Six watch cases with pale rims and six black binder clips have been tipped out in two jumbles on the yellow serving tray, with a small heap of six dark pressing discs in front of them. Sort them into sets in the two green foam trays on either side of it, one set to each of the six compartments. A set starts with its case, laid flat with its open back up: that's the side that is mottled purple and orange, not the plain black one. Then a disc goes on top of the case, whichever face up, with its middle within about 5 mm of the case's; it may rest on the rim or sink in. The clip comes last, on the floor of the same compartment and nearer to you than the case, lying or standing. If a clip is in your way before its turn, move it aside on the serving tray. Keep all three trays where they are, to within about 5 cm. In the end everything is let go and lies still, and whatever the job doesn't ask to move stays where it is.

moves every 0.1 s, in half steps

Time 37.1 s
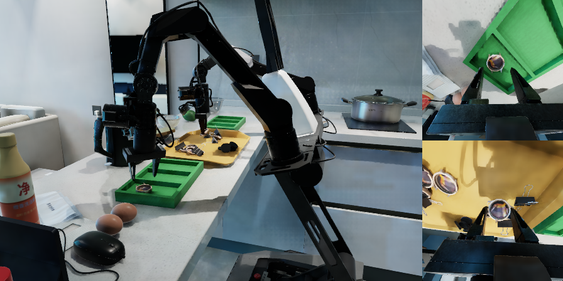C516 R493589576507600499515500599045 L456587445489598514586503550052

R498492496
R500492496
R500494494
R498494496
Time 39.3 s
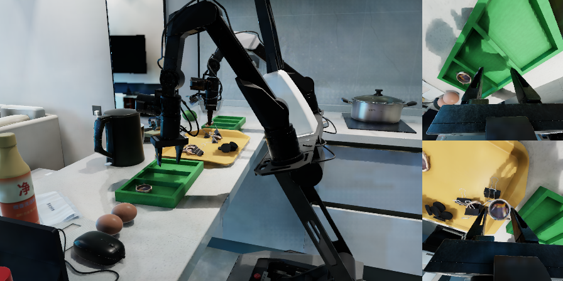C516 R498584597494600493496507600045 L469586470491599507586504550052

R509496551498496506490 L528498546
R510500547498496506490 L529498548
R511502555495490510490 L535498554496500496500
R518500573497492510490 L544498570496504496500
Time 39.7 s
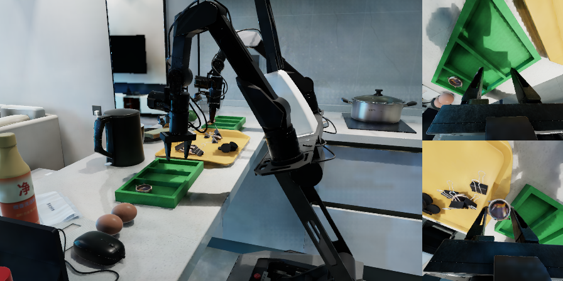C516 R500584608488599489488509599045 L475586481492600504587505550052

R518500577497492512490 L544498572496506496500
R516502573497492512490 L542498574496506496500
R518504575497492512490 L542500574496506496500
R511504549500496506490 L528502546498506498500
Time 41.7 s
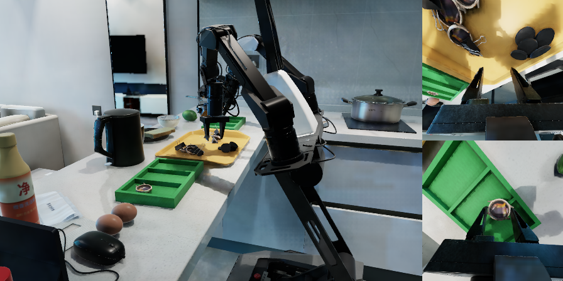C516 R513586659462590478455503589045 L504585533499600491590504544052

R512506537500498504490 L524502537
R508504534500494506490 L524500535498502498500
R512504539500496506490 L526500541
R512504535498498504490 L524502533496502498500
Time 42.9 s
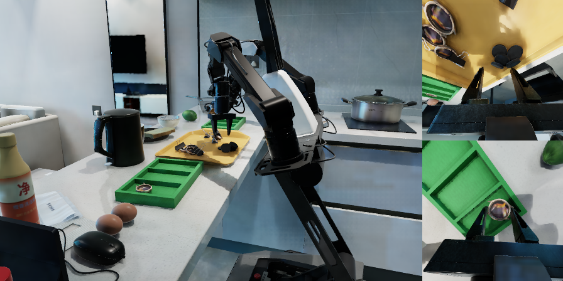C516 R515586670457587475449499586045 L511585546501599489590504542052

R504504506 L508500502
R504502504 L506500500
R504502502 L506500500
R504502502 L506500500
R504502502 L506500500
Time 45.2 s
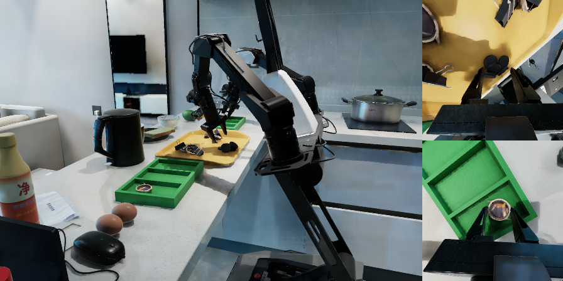C516 R517593670459583462439507579044 L510590549534591524573458555052

R496512498 L510534501
R496508498 L508524500
R498508498 L504514500
R498504498500500500514 L502506500500502500476
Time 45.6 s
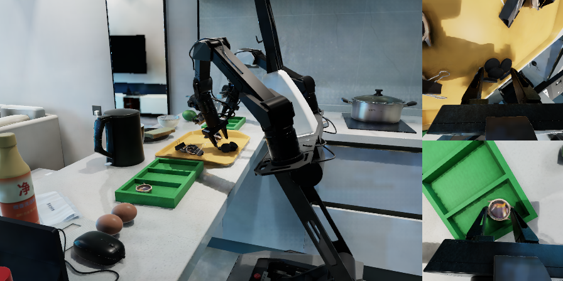C516 R517594671459583462439506579046 L511594549534591524572458556047

R498502498500500500508 L502504500500502500476
R498500498500500500505 L500502498500500500486
hold
hold
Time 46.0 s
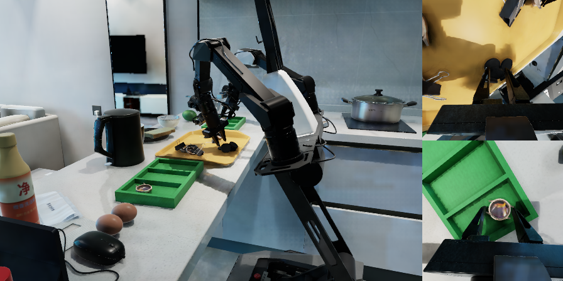C516 R517594671459583462439506579053 L512594549534591524572458556028

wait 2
R498492498 L500492500
R498484500 L500484500
R500472500 L500472500
R500462500 L500464502
R500462502 L498464502
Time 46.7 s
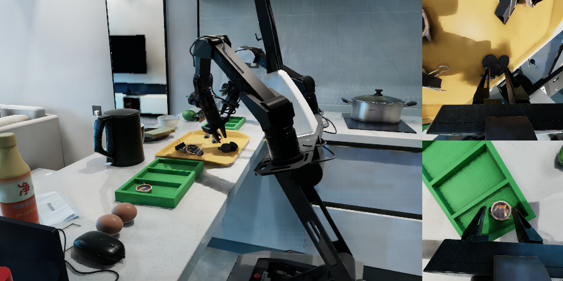C516 R517590670459583461439507579053 L512590549535591524572458555028

R500466504 L498466504
R500480504 L498478504
R502490504 L500490504
R502496504
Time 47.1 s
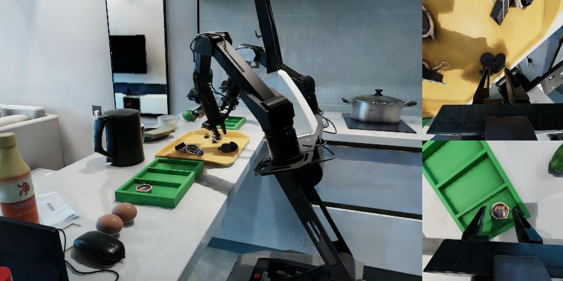C516 R516587669459583461439507579053 L512587549535591524572458555028

R502496504
R502496504
R504496504
R502498504
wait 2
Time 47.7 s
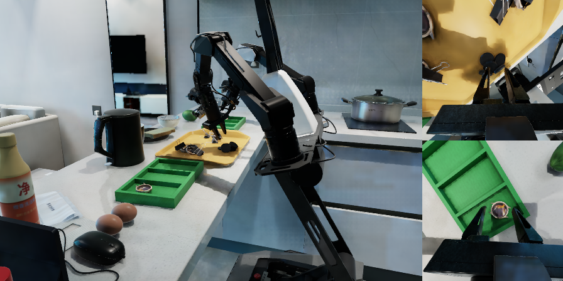C516 R516587670459583462439506579053 L512586549535591524572458555028

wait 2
L500500496504504504500
L500500492508508506500
L503500484511514511500
L505502480515516515500
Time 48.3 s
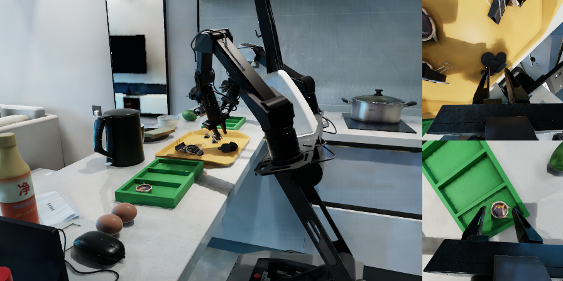C516 R516587670459583462439506579053 L512586548531591528578459548028

L505502474519520517511
L508502470519524519511
L508504468519522523514
L506504468519522523509
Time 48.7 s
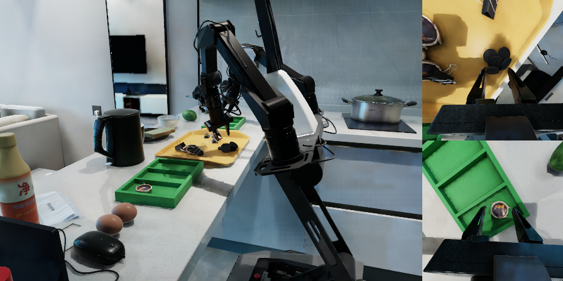C516 R516587670459583462439506579053 L512586544523591536588465531042

L508504466519524523510
L508504468519522523506
L508504468517520523500
L506504470513518521500
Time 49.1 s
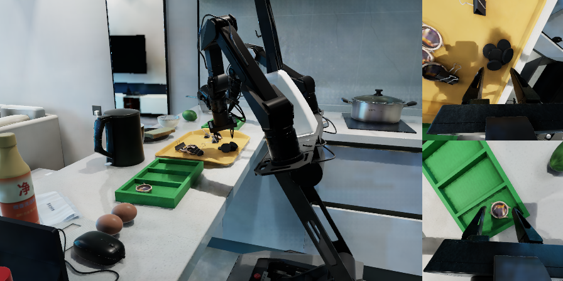C516 R516587670459583462439506579053 L514587539514588546597480509051

L505504476509514517500
L503502480507512514500
L501502480507512514500
L501502482507512514500
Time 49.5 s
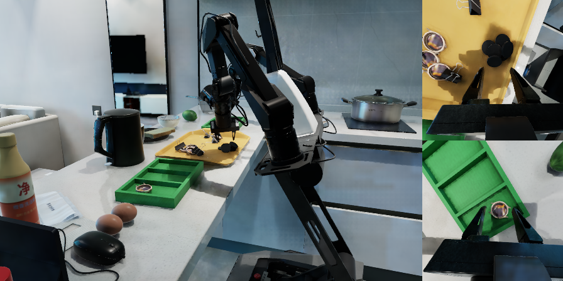C516 R516587670459583462439506579053 L515587536509586550600490499051

L501502482507510512500
L501502482505508512500
L501502486502504506500
L500502492
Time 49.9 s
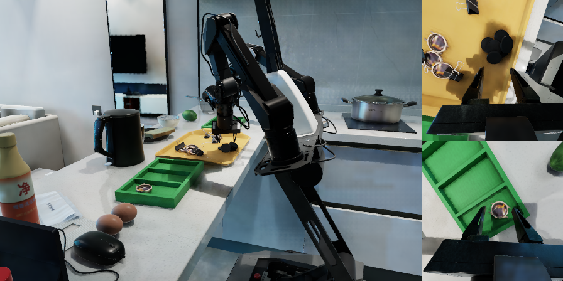C516 R516587670459583462439506579053 L515587534506585553600496494051

hold
L498502498
L498502498
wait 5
L498514508504500500500
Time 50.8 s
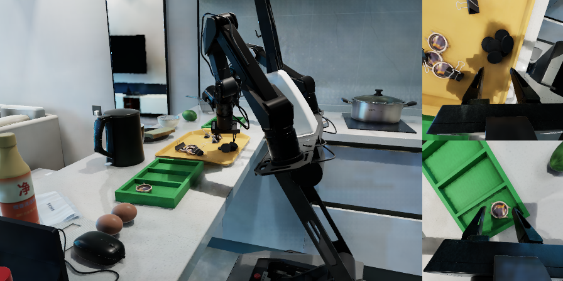C516 R516587670459583462439506579053 L515587534505584553600497494051

L495524518508500498500
L501536520
L505540520
L503530522
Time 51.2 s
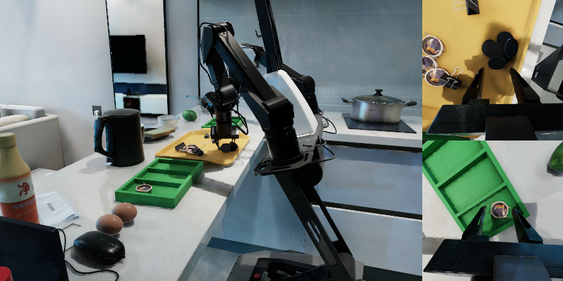C516 R516587670459583462439506579053 L514593537506583555600496494051

L503524518
L503514514
L503508512
L504502508500500500477
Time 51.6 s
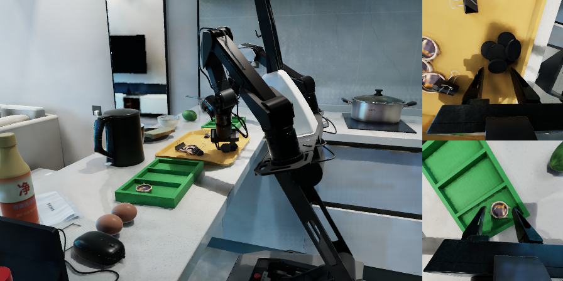C516 R516587670459583462439506579053 L514595539506583555600496494046

L502500508500500500477
L504500506502500500487
L502500506502500500492
L504500502500500500492
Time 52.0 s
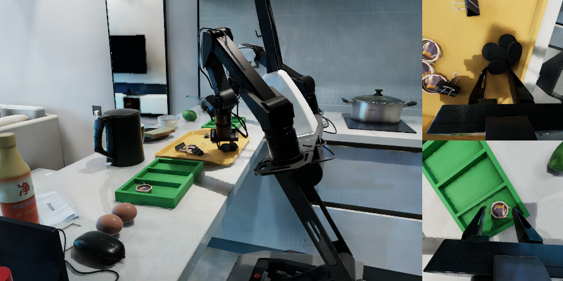C516 R516587670459583462439506579053 L514595540506583556600497494037

L504502502500500500491
L504492502
L504484500
L502472500
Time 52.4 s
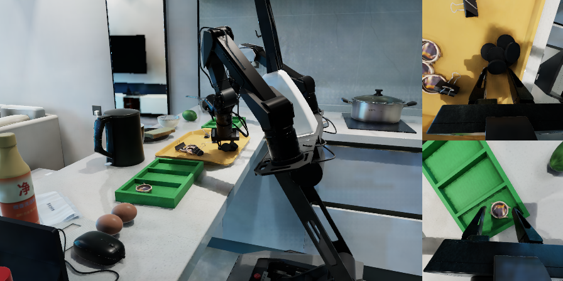C516 R516587670459583462439506579053 L515594540506583556600497494037

L498464502
L498464502
L498466502
L498478504
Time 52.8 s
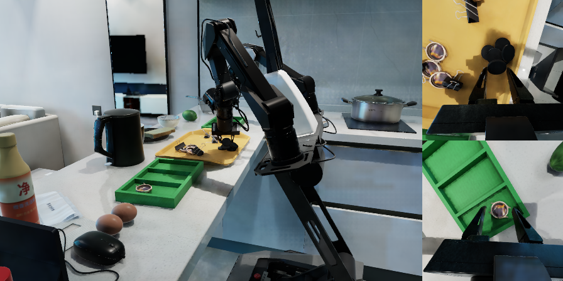C516 R516587670459583462439506579053 L515589539506583555600497494037

L496488504
L496496504
L496498502
L496498502
L496496502
L498498502
L498498502
hold
R501500484500502498500 L491498489496500500490
R502498468502506496500 L483496477494498500490
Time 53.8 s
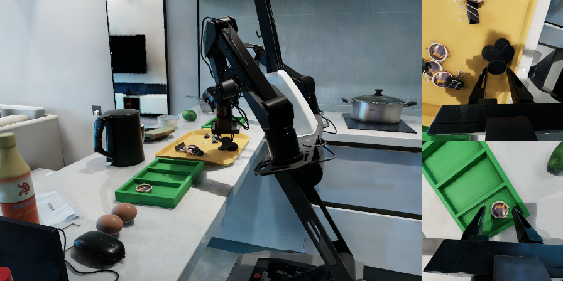C516 R517587669459583463441506580053 L515588538506584555600496494037

R503496442504508496500 L472492462492498500490
R502494424504508496500 L467494450488498499490
R501496436502506496500 L474496459490498499490
R503496438502506496500 L474494461492498500490
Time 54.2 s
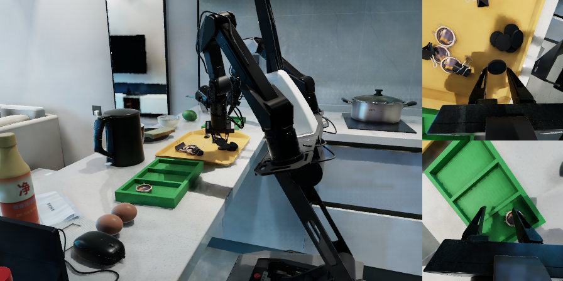C516 R517586658459585467447507584053 L509587531505587549600496495037

R504500430504510494500 L473494452490498499490
R505496416504510494500 L465494446488496499490
R501494442 L478496467494498500490
R503496444504504498500 L474496465494498500490
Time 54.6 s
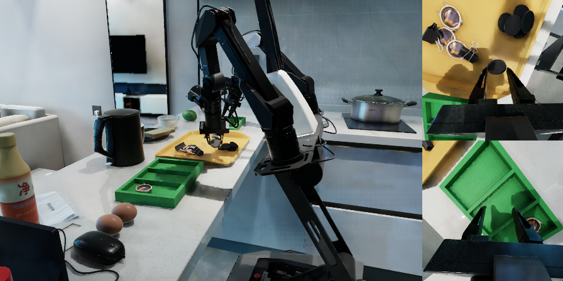C516 R518586647460587472453506588053 L504586522505590543600496497037

R503500438504512496500 L471494452490498499490
R505496414504510496500 L459492440486494499490
R503496442 L472494464492496500490
R503496442502504498500 L474496465492498500490
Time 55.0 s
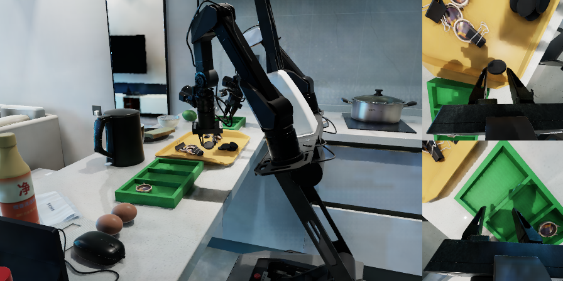C516 R519586635460589478460505592053 L499585514505593537600495499037

R503498438504512496500 L471496452490500499490
R505496416504508498500 L461494440488496501490
R503496442 L472496462492496502490
R505498444502504498500 L474496463492496500490
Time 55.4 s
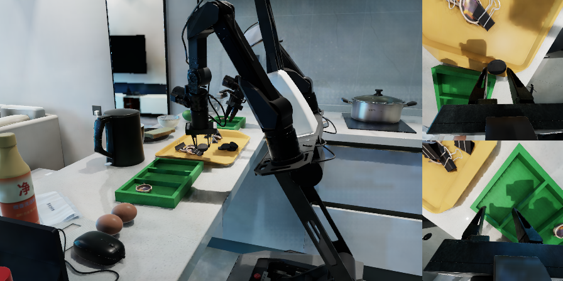C516 R520586624461590483467504594053 L493584505505595530600495500037

R503498436504512496500 L469496452490498499490
R505496414504510498500 L461494442488496499490
R503496442 L474496463492496502490
R503498444502502500500 L474498463492496502490
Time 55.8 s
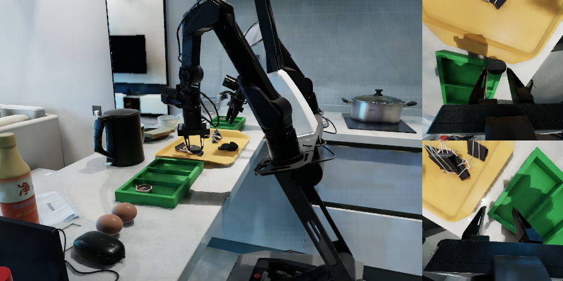C516 R521586613462592488475502597053 L488583496504597524600495502037

R503498438504510498500 L471498452488498499490
R505496414504508498500 L461496440486496499490
R503496440 L474498461492496502490
R503496442502504500500 L474500461492496502490
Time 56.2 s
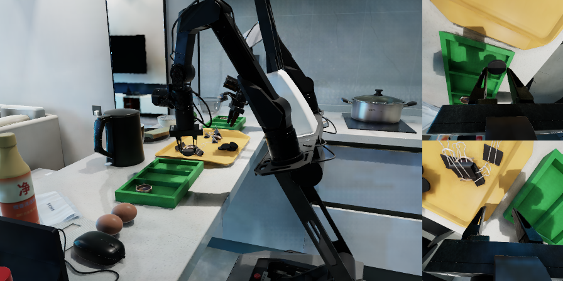C516 R521586602463593494482499598053 L482583488504598517600496503037

R503498438504512500500 L471500450488498499490
R507498414502508500500 L461498438486496499490
R505502442 L476500461492498500490
R507502442502502498500 L476502461492496500490
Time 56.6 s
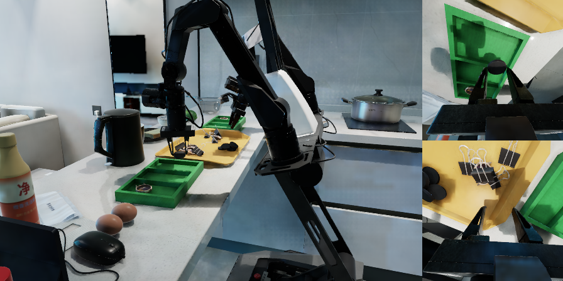C516 R522586591463593499490497599053 L476582479503599511600497505037

R505500436506512498500 L473502450488498499490
R507500414504508498500 L463502438486496499490
R505500440 L478502461492496500490
R505502442502504500500 L476502461492496500490
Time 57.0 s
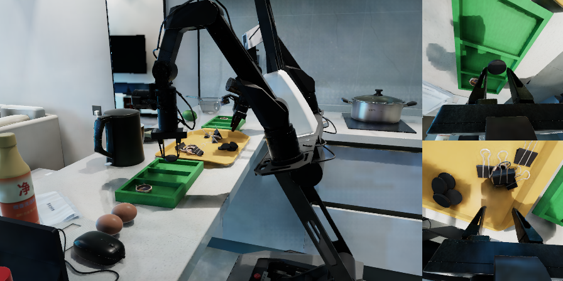C516 R523586579464593504498495600053 L471582470502600504600498507037

R505500436504512500500 L473502450488498499490
R509502414504508498500 L463502438486496499490
R505500444 L478502461492498500490
R505500444504504500500 L478502463492498500490
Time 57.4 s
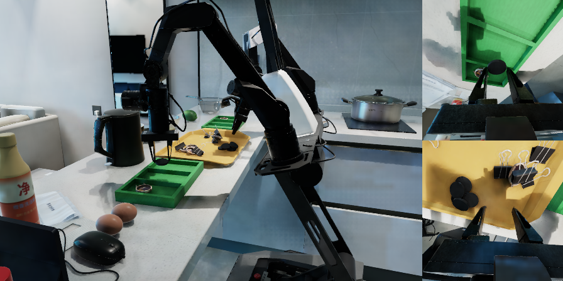C516 R524586568465593510506492600053 L465581462502600497600499508037

R505500436506512500500 L474502455490498499490
R507502414504508500500 L467504444488496499490
R505502442 L480504463492498500490
R505500452502502500500 L484504469494498500490
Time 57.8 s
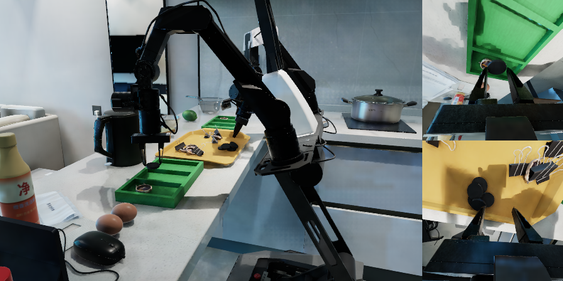C516 R525586557466593514512489599053 L460581454501600490600500509037

R504500456504508502500 L486502469494498500490
R504502464 L489504475
R505502482 L499504490
R502500496 L502504496
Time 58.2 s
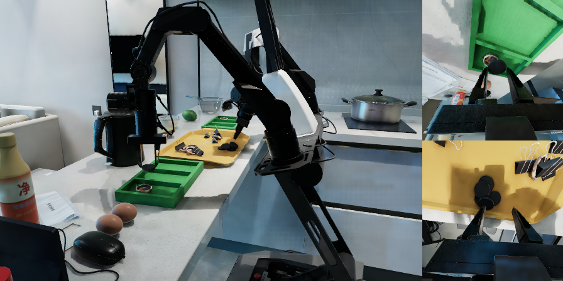C516 R525586552466593516515488598053 L458581451501599488599501511037

L502504498
L502504498
hold
hold
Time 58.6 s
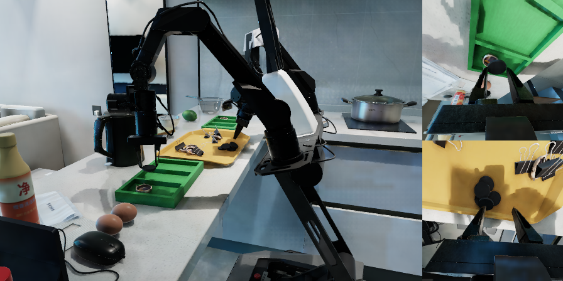C516 R525586553466592517515488598053 L458582451501599488599500510037

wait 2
R499498490500502494500 L496500494498498498490
R499498484499504490500 L493500488496494498490
R495498474499504488500 L489500481496492500490
R497498474499504488500 L489500481496490502490
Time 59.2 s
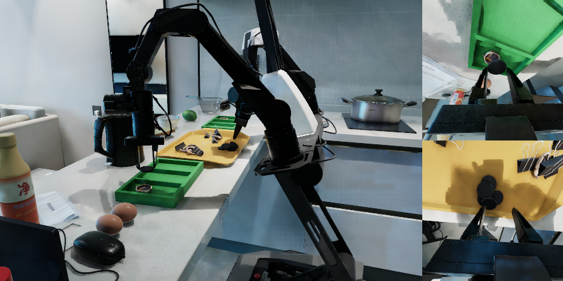C516 R525585550472594518517487598053 L457582448503599486599499514037

R497500474499504490500 L489500483496490500490
R499500480499504490500 L491500487496492500490
R499500486498502492500 L492500492
R499500486498502494500 L494500492498496500490
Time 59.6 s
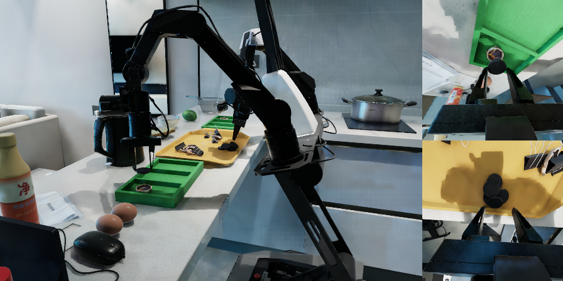C516 R524585546478596518519486597053 L455582446503599484598500517037

R499500484498504494500 L495500490498494500490
R499502482498504492500 L493500488498492500490
R499502488500502494500 L494500492
R500502494 L498500498
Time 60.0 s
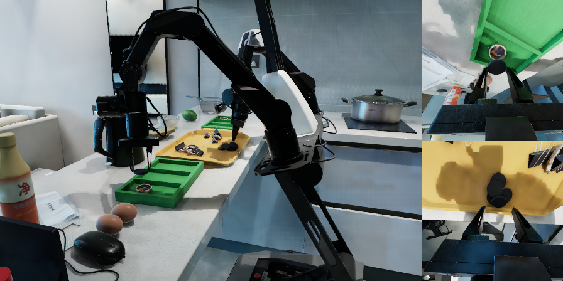C516 R524585544482597518521486597053 L454582444504598483598500520037

L500500500
hold
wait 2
R502514506 L502512502504500498490
R501528510498500498500 L506522502510500497490
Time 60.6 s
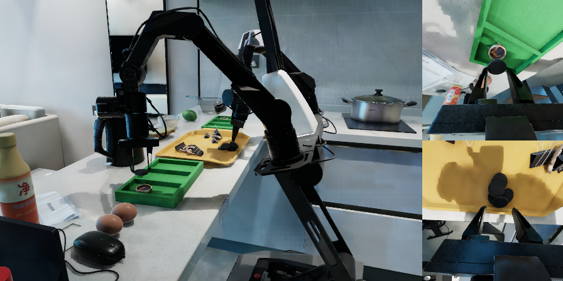C516 R524586544482597517521487597053 L455583444505599484598498521037

R499540512 L508538500508498494490
R495542516 L508546498504498496490
R495536512 L508542502
R495528510 L508532504
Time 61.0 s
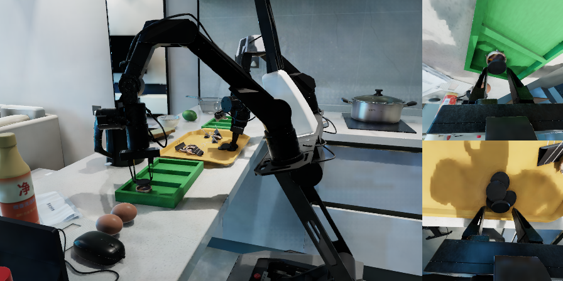C516 R524593545482597517521487597053 L455590444507599487598496522037

R496518506 L504520504
R496512506 L504514504
R498506504500500498476 L502508504500502498514
R498504504500500498476 L502504504500502498510
